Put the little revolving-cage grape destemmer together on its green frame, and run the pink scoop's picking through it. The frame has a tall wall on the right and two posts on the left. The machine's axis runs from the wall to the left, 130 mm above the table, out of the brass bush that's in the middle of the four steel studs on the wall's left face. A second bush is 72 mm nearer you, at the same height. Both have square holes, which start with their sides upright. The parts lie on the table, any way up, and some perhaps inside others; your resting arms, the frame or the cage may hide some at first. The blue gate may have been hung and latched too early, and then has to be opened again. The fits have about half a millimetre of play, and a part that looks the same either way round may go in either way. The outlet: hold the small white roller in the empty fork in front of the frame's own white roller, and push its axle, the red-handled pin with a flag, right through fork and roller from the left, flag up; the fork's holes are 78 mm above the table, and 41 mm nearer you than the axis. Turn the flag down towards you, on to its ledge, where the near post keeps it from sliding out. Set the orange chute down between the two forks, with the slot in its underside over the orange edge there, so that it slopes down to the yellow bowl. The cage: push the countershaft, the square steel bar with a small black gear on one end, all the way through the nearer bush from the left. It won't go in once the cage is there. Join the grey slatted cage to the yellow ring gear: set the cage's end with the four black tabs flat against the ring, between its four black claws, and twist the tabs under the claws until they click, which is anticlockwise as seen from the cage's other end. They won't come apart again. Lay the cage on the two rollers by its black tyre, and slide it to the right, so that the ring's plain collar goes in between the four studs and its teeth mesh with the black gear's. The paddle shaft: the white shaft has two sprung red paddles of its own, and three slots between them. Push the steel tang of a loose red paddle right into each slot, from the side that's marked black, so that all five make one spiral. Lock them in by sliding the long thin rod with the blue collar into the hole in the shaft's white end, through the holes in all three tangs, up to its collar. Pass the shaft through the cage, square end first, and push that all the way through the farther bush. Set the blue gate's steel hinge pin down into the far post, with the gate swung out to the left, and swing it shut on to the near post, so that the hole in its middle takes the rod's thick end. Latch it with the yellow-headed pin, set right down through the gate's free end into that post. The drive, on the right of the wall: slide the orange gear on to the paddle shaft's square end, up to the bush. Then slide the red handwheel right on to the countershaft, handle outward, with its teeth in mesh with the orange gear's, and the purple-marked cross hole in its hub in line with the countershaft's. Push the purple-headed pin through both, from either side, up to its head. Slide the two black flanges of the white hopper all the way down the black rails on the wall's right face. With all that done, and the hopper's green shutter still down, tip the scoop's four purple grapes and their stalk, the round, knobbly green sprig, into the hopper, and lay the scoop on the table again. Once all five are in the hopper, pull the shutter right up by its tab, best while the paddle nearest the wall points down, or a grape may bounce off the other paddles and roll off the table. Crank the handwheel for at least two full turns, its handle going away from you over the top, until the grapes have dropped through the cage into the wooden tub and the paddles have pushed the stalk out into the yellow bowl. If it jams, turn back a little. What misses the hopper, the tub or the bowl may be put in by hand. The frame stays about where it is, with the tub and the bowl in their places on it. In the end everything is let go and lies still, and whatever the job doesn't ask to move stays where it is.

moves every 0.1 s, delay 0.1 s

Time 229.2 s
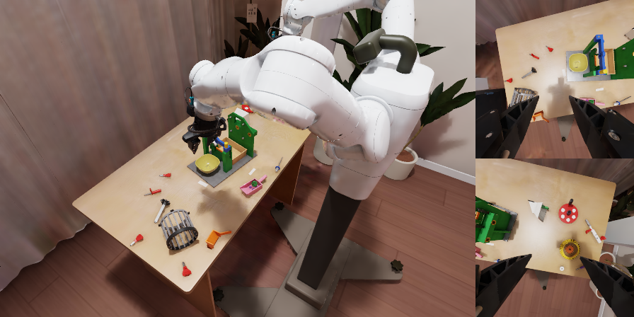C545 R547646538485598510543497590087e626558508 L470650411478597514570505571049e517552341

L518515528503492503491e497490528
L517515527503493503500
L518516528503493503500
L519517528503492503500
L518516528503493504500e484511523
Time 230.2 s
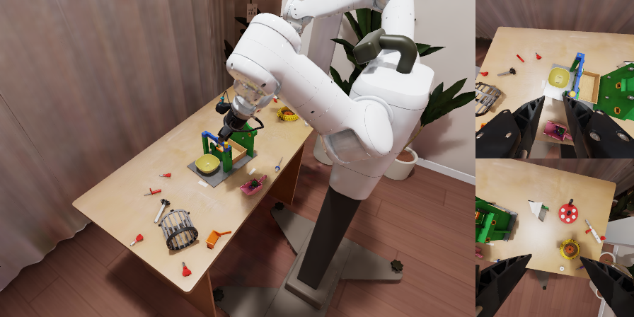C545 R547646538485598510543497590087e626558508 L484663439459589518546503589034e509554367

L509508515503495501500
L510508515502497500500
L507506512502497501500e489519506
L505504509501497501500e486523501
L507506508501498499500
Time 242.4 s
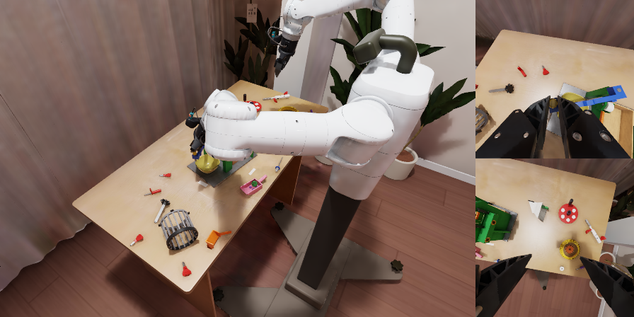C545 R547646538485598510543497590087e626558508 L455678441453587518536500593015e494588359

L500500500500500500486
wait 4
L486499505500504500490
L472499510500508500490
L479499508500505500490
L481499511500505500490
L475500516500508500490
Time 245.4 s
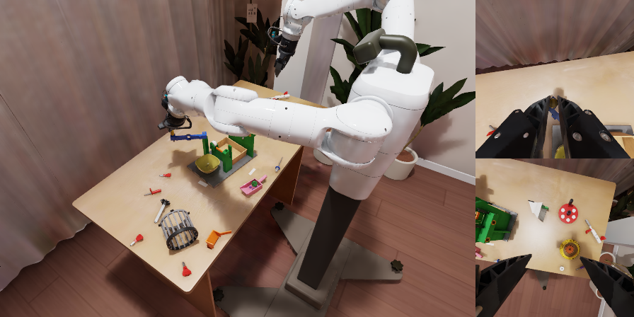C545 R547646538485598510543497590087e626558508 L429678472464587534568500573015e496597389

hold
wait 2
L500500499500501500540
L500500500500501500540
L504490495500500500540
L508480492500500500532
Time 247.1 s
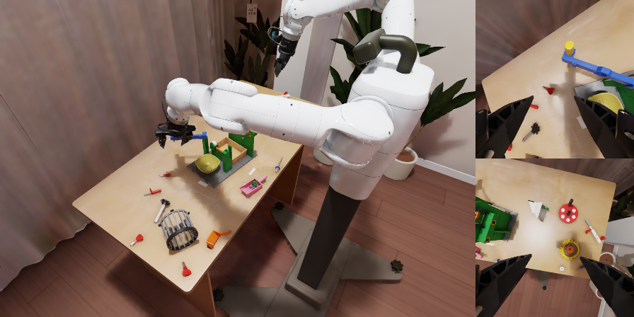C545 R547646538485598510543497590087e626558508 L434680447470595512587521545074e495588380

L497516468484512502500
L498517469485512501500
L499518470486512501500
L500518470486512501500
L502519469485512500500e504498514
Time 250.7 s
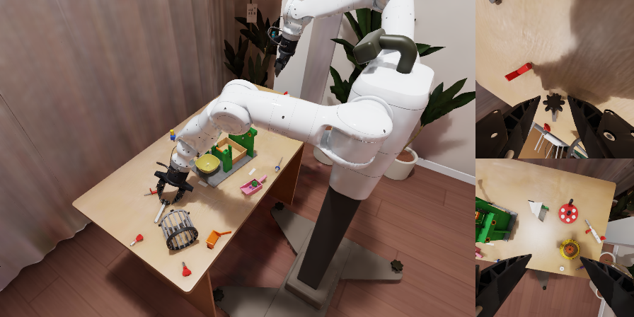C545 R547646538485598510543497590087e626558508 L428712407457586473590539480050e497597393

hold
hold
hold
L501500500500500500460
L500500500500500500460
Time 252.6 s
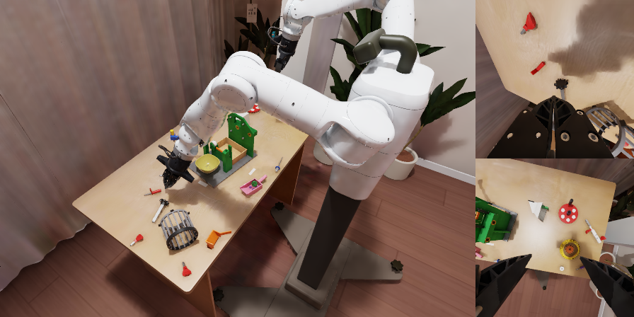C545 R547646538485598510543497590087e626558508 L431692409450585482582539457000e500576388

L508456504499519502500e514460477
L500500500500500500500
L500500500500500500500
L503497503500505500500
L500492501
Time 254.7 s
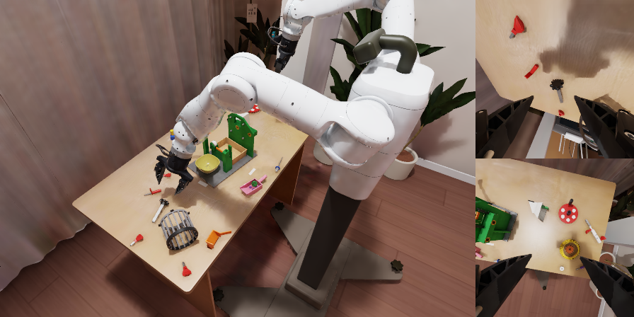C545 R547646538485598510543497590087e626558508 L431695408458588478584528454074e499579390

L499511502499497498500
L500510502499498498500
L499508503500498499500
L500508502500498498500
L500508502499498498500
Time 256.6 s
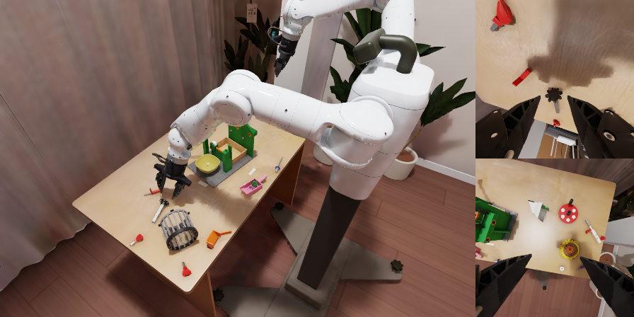C545 R547646538485598510543497590087e626558508 L429706408465590474589523461049e498591393

L495512495
L496510495
L496508496
L496507496
L496506496
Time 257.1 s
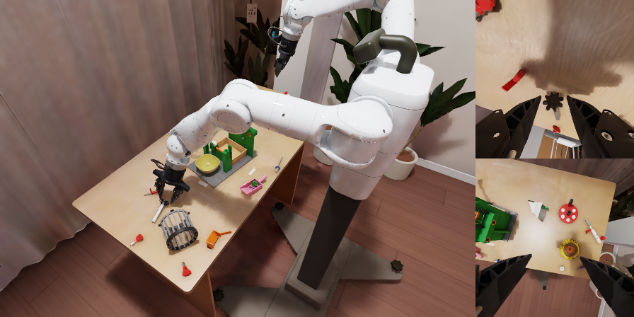C545 R547646538485598510543497590087e626558508 L427711407465590474589523461047e498597394

L497506496
L497506496
L498504497
L499501498
L499499499
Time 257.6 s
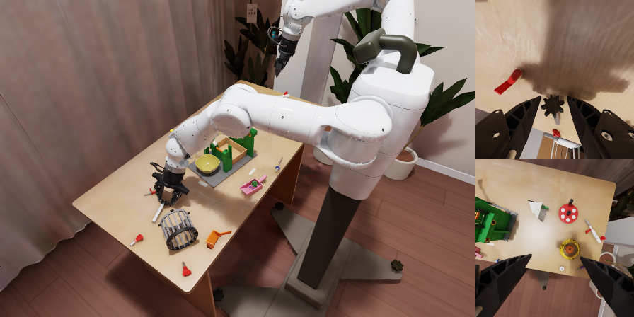C545 R547646538485598510543497590087e626558508 L427714406465590473589523461047e498600394

hold
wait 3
L499499499500500500460
L500500500500500500460
L500500500500500500463
L500500500500500500463
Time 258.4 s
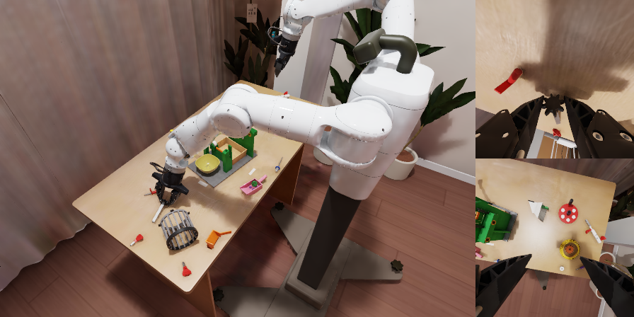C545 R547646538485598510543497590087e626558508 L426713406465590473589523460037e498599394

L500500500500500500463
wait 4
L500486500500501500490
L500472500500503501490
L499466501499510503490
L502469502498515503490
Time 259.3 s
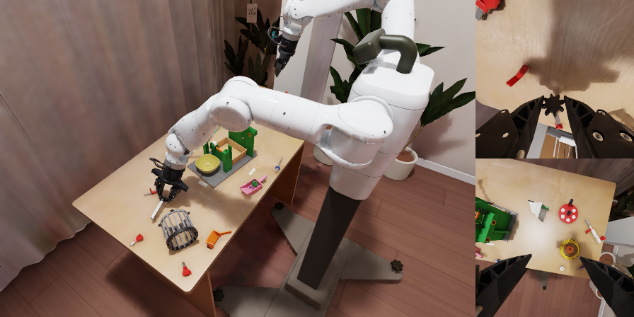C545 R547646538485598510543497590087e626558508 L426705406461589475585524454037e498591392

L505471502497517502490
L504471502497518503490
L503471502498518503490e506467488
L504471502498518503490e507468487
L504471502498518503490
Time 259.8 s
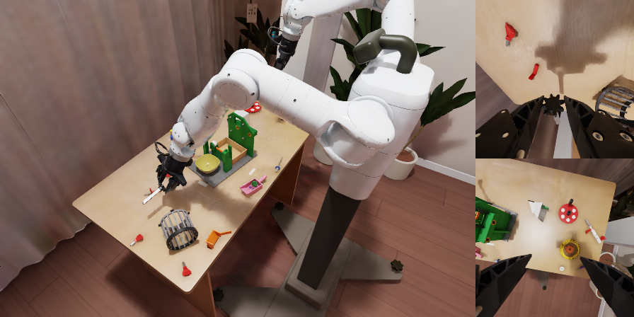C545 R547646538485598510543497590087e626558508 L428690408450585486563525427037e501573389

L505471502497518503490
L504471502497518503490
L504471503498518503490
L504471502498518503490
L504471502497518503490
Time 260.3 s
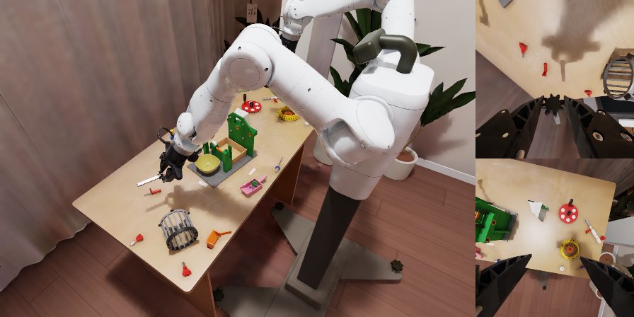C545 R547646538485598510543497590087e626558508 L430676410443582501533524409037e507560385

L503471502497518504490
L503471503498518504490e514479486
L506474503497518503490e513481486
L507476504498517503490
L509480506498517503490
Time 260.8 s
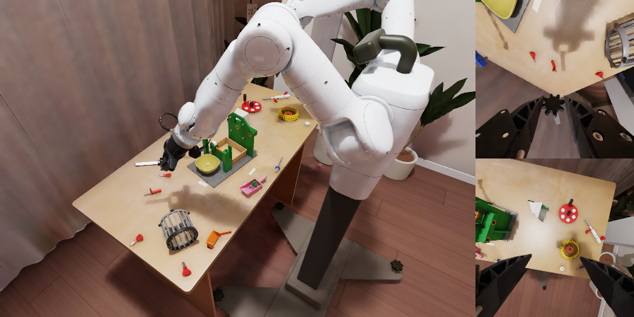C545 R547646538485598510543497590087e626558508 L432664412441579515502520402037e514550380

L511482507498518503490
L513485509497518503490
L514487509497518504490
L517491512498518504490
L518493512498518503490
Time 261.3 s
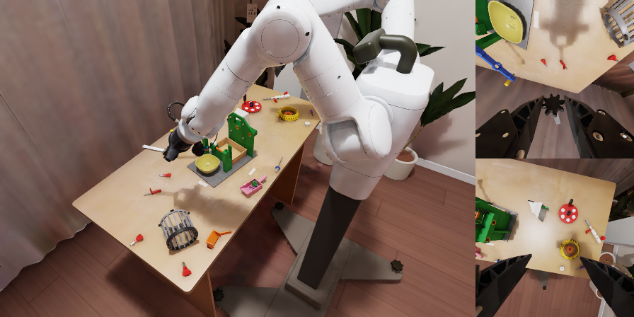C545 R547646538485598510543497590087e626558508 L440656418445576534464514408037e520544379

L520496515497518503490
L520498515497518503490
L523500516497518503490
L522500516497518503490
L523500517497518503490
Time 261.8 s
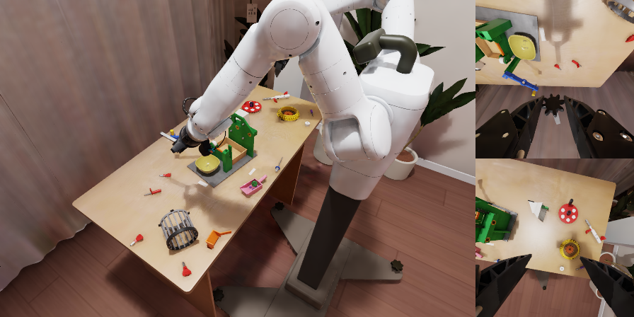C545 R547646538485598510543497590087e626558508 L449655425453576546437508423037e524541381

L522499516498518503490
L523500516498518503490
L522500516497518503490
L523500517497518503490
L523500518498519503490
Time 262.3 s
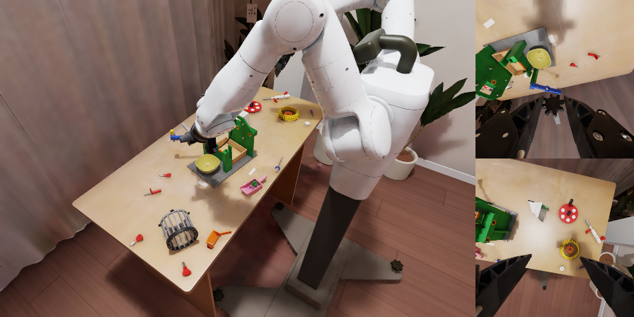C545 R547646538485598510543497590087e626558508 L461655434466576556414500448037e526541385

L524500518498519503490
L523501517497518503490
L523501518497518503490
L522500519498519503490
L522500518498519503490e503501507
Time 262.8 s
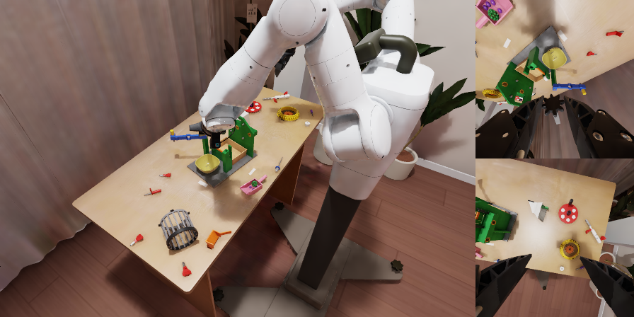C545 R547646538485598510543497590087e626558508 L475655444484577561402493484037e529541391

L521501518497519504490
L521503518498519503490
L520506516498519503490
L517510514497518503490
L516512513497518503490
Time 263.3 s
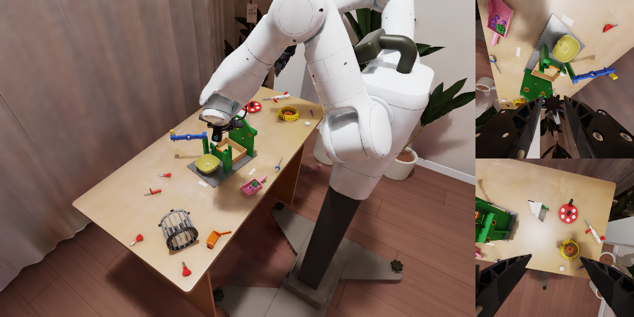C545 R547646538485598510543497590087e626558508 L484657451499580560402487516037e530543396

L515515512498519503490
L514518511498519503490
L511522509497519503490
L510525508497519503490
L508527507497518503490
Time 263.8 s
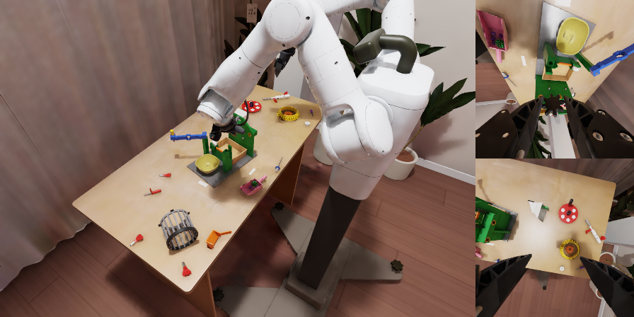C545 R547646538485598510543497590087e626558508 L492666456516583553417482552037e527551405

L507528505497518503490e485521510
L506528505498518503490e483521506
L507525507499516502490
L505516505499510501490
L499512500499504500490e488509496
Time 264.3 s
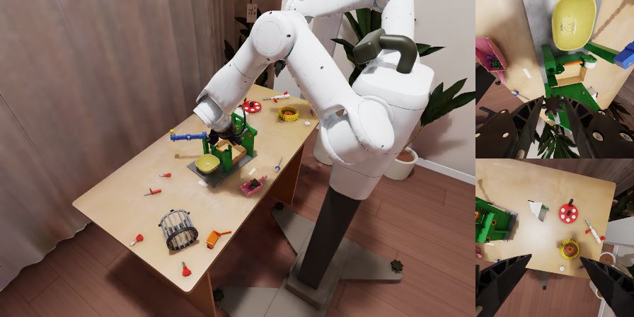C545 R547646538485598510543497590087e626558508 L495678458525586544435481574037e522559410

L495512496500502500490e485508491
L496511497501501500490
L498509497500502500490
L497507497
L497505498e491504492
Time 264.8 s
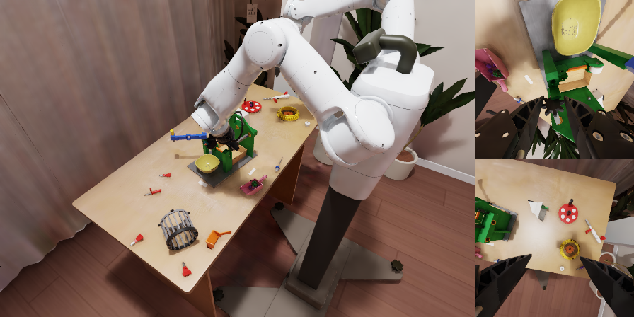C545 R547646538485598510543497590087e626558508 L493683456527587542439482577037e518563409

L500504501e492502492
L502503504
L504503506
L504502506
L503501504
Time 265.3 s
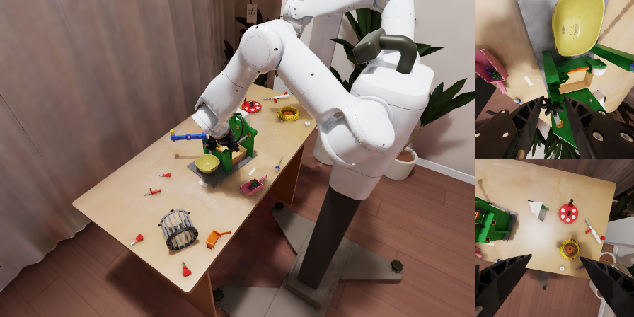C545 R547646538485598510543497590087e626558508 L494685456527587542439482577037e516564407

L501500502
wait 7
L501501502
L503501503
L504500505
L505500505
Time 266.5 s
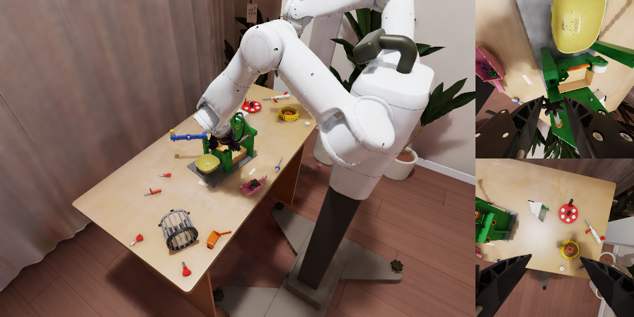C545 R547646538485598510543497590087e626558508 L495685458527587542438482577037e517564408

L503500503
L503499503
L504499504e499499497
L505499504e498499497
L505499504
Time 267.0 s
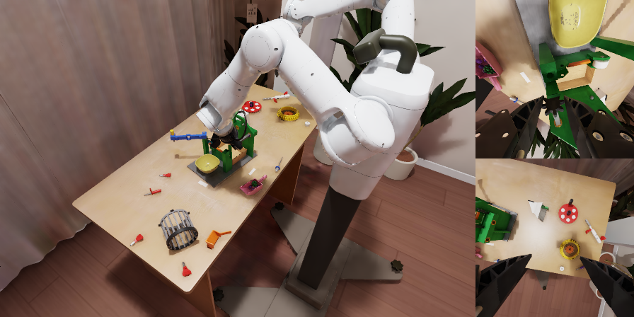C545 R547646538485598510543497590087e626558508 L497685461526587542438482577037e517564409

L505499504
L504499504
L505499504
L505500505
L504500504
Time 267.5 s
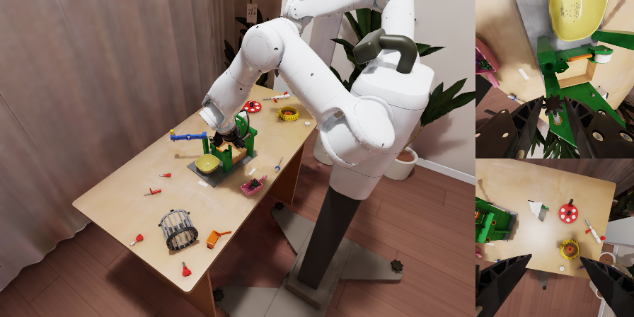C545 R547646538485598510543497590087e626558508 L499685463527587542438482577037e518564409

L504499504
L505499504
L504499504
L504500504
L505500505
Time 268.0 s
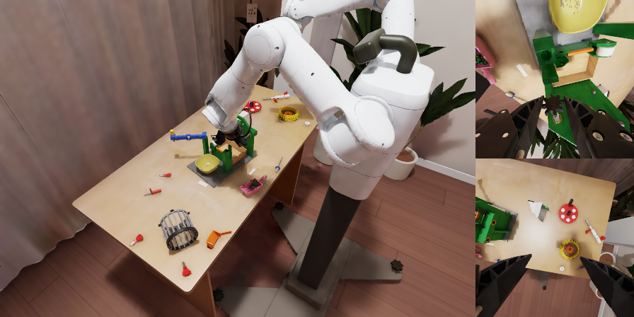C545 R547646538485598510543497590087e626558508 L501685465527587542438482577037e519564410

L504499504
L504499504
L505499504
L505499504
L504500504
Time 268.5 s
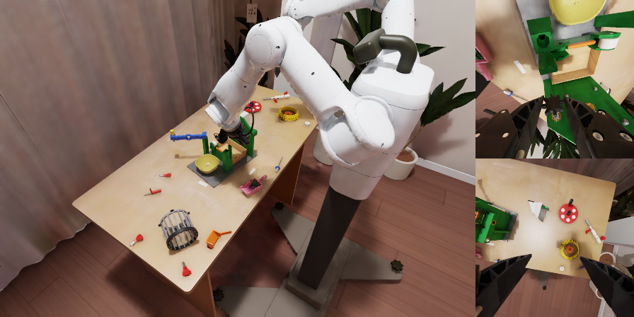C545 R547646538485598510543497590087e626558508 L503685467527587542438482577037e519564411

L505500505
L504499504e497500497
L504499504e497500496
L505499505
L504500504
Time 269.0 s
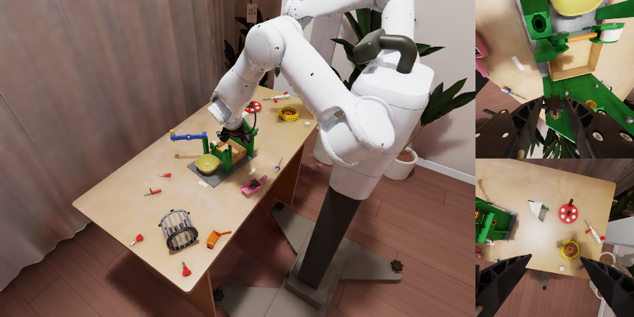C545 R547646538485598510543497590087e626558508 L505685469526587542438482577037e519564411

L504500504
L505500505
L504500504
L504500504
L505500505
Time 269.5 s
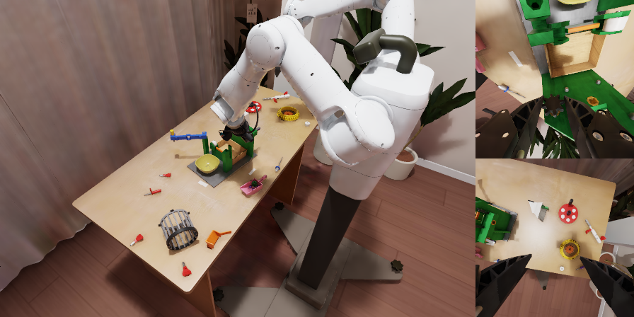C545 R547646538485598510543497590087e626558508 L507685471527587542438482577037e520564411

L505500504e497500497
L500500500
L500500500
hold
hold
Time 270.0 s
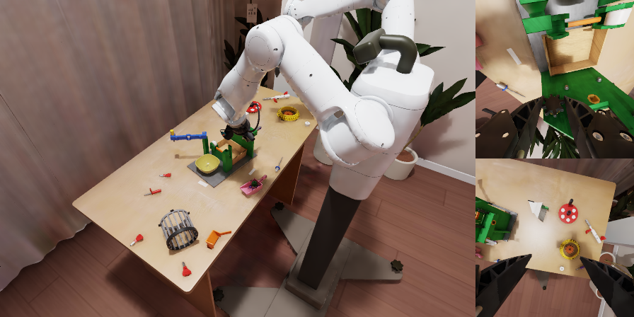C545 R547646538485598510543497590087e626558508 L508685472527587542438482577037e519564411

hold
L499500500499500501514
L499500500500500501508
L500500500500500500505
hold
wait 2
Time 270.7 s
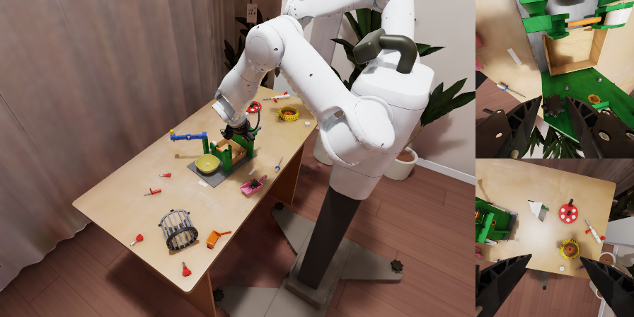C545 R547646538485598510543497590087e626558508 L508685472526587542439482577045e520563410

L497492496
L495484492
L491474487
L489468484
L492479490
L497493497
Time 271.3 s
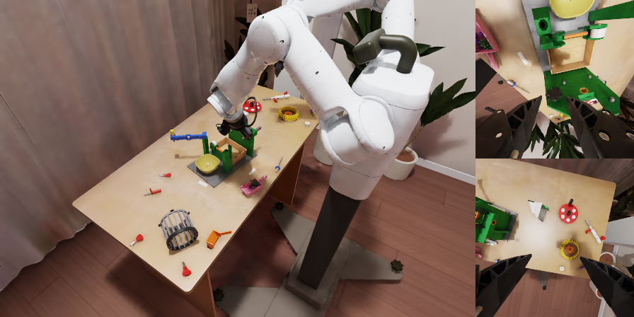C545 R547646538485598510543497590087e626558508 L504674467526587542438481576045e521556405

L502500499
L501500499
hold
L507486504500498498530
L512470508501495497530
L520477517502495497518
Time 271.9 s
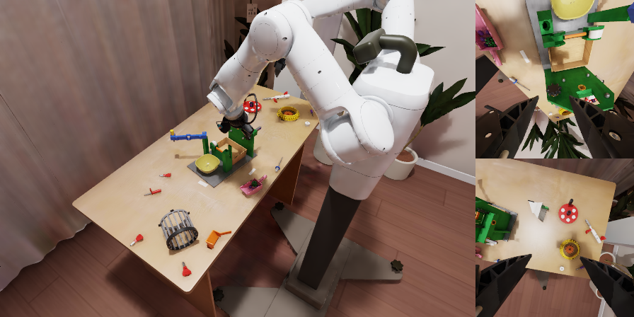C545 R547646538485598510543497590087e626558508 L506671468527587542436483575064e522554404

L527492521502496497500
L532500521501497497500
L531500521501497497500
L531500521501497497500
L531500521501497497500
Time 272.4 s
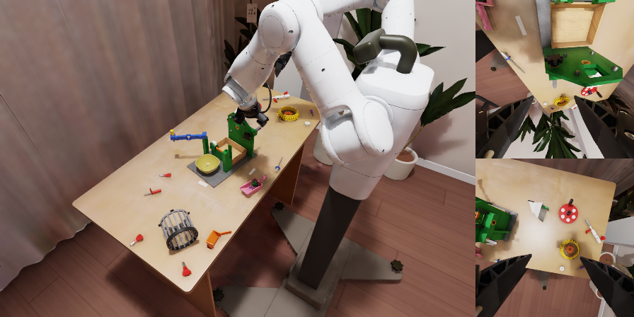C545 R547646538485598510543497590087e626558508 L519667478527584547429484569074e527551405

L531500521501497497500
L531500521501497497500e501503504
L531500521501497497500e498504504
L532500521501496496500
L532501521501496497500
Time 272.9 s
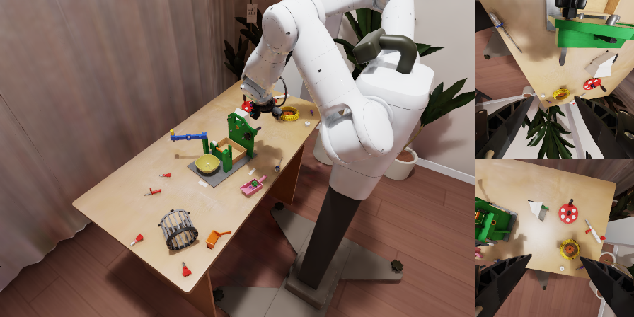C545 R547646538485598510543497590087e626558508 L534667489528582551424487563074e528552408

L531501521501497497500
L531504521501497497500e496511508
L530507522502496497500e492515509
L530506520502497496500
L528511518501497496500
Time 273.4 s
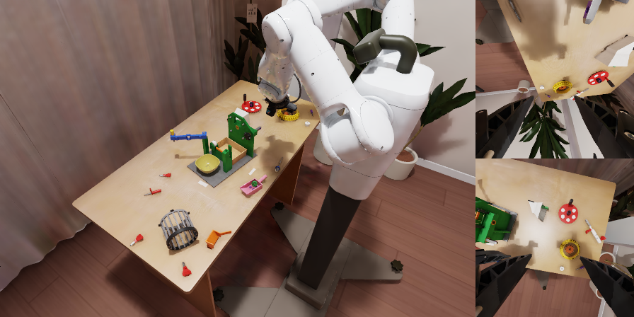C545 R547646538485598510543497590087e626558508 L548668500528579555419489557074e528557413

L527516519501496496500
L525518517501497497500e491526513
L524520516501497497500e487531511
L524522516501496495500
L524525515500496496500
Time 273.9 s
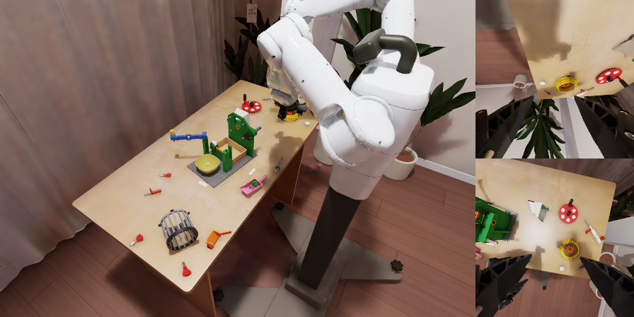C545 R547646538485598510543497590087e626558508 L560677509528576558414492551074e526569420

L524525515501496497500
L524525516501496497500e493540511
L524526515501496496500e491545508
L524525516501496494500
L524525515501496496500
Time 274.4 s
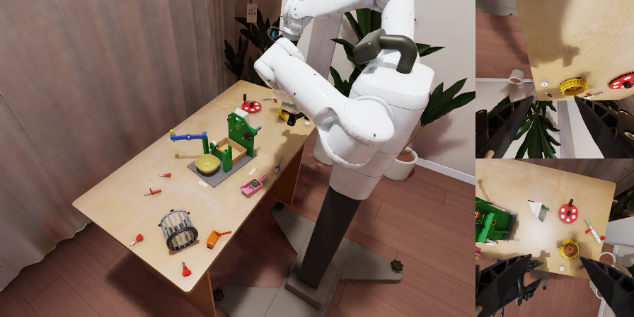C545 R547646538485598510543497590087e626558508 L571689517528574562411496545074e526586426

L521523514501496497500e503540506
L514516508e496534500
L511512508500497497500
L510512509501497498500
L512512507e502526500
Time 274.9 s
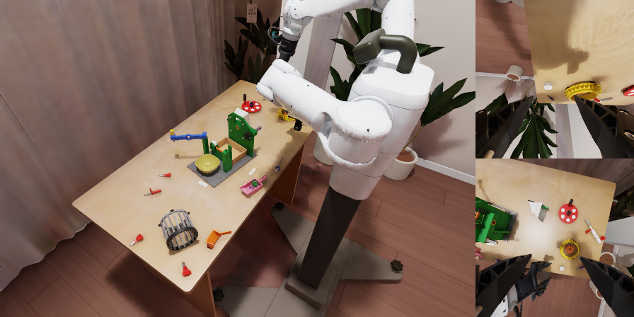C545 R547646538485598510543497590087e626558508 L579699523527571564408499540074e528602429

L509511505500499499500e499526497
L507507505500497497500
L505506504
L505505504
L506505504500499499500e499519496
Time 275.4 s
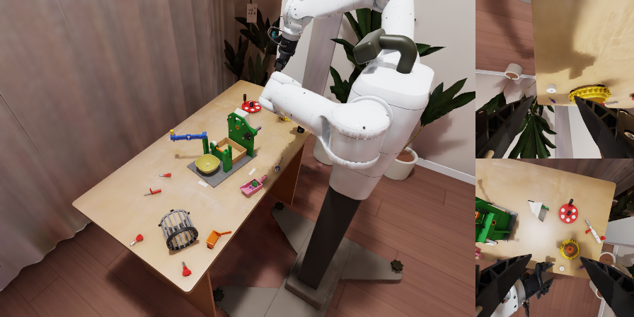C545 R547646538485598510543497590087e626558508 L582702525527571565407500538074e529610429

L505506503e498522494
L505505503500498497500
L502503502
hold
hold
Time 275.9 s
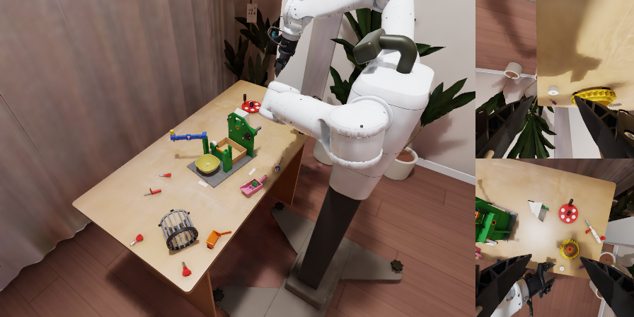C545 R547646538485598510543497590087e626558508 L584705526527571565407502537074e530616428

hold
L502503504501500500464
L504507508501500500463
L505510508500500500477
L504510508500500501495e509520498
